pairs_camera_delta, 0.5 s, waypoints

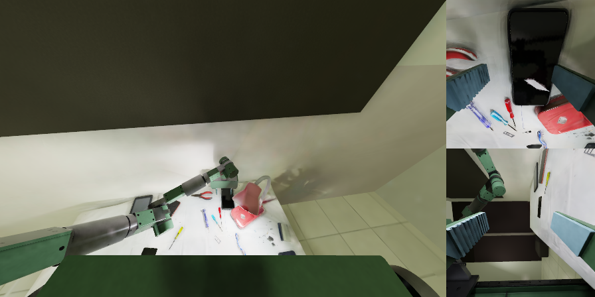R 57 443 440, -98 -12 15, 1 76 65, 86. L 6 276 794, 0 75 66, 100 0 0, 86. Base. Camera 777, 0 -75 -66

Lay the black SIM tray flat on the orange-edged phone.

R: position x=+0 y=+0 z=+0 rotation rx=+0.1 ry=-0.1 rz=+0.0 | L: position x=-61 y=+58 z=-83 rotation rx=+0.2 ry=-14.4 rz=-12.6 grip=-56 | base forward=+0 left=+0 turn_left=+0.0
